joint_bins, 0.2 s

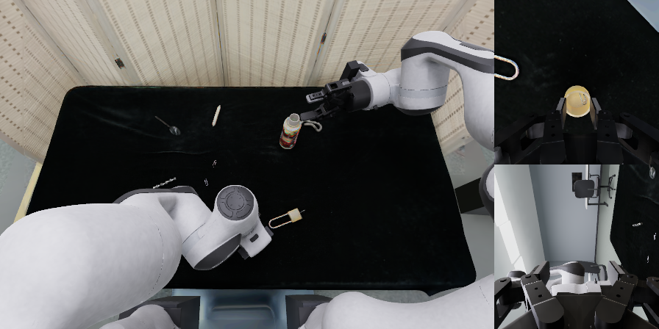R joints -50 42 38 -100 49 80 -85, 540 -182 279, -28 96 0, -1 0 -100, 70. L joints -5 3 -37 -162 7 164 47, 265 -1 50, 0 0 -100, -63 78 0, 30. Camera 135 -25 852, 40 0 -92, -1 -100 -1

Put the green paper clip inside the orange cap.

128 128 128 128 128 128 128 211 128 128 128 128 128 128 128 90
